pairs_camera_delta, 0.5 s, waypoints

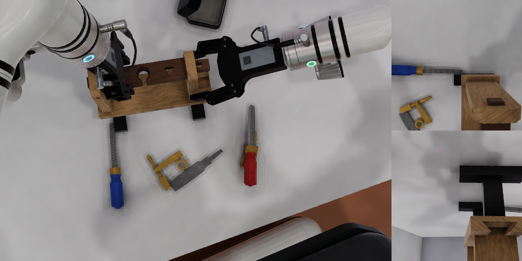R 1 -82 814, -93 21 30, 16 97 -17, 58. L -102 -78 767, 18 16 97, -16 -97 18, 40. Camera 923, 0 -18 -98

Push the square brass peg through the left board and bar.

R: position x=+19 y=-5 z=-3 rotation rx=-0.1 ry=+0.4 rz=+0.3 grip=+1 | L: position x=-3 y=+2 z=-22 rotation rx=-0.3 ry=+0.0 rz=+1.1 grip=+1
